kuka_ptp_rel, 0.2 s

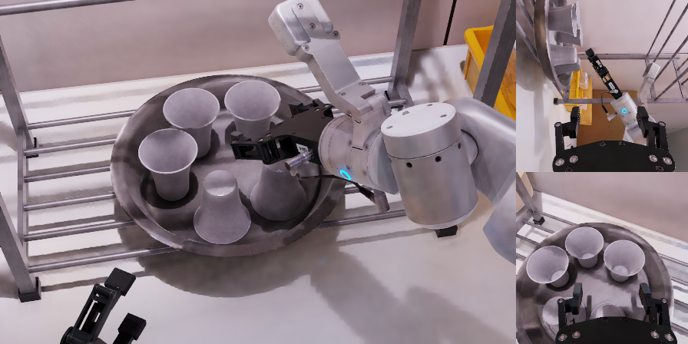R joints 67 23 -66 -73 77 39 -23, 676 -42 153, 76 34 -56, 41 -91 0, 69. L joints 10 32 6 -120 -124 14 13, 468 126 184, 82 -57 0, 0 0 100, 68. Camera 116 76 782, 62 -12 -78, -18 -98 0

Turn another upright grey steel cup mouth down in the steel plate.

R: PTP_REL {A1 2.14, A2 -0.09, A3 -1.81, A4 4.59, A5 -2.22, A6 -0.84, A7 7.71}
R: GRIP(69.4)
L: GRIP(69.4)
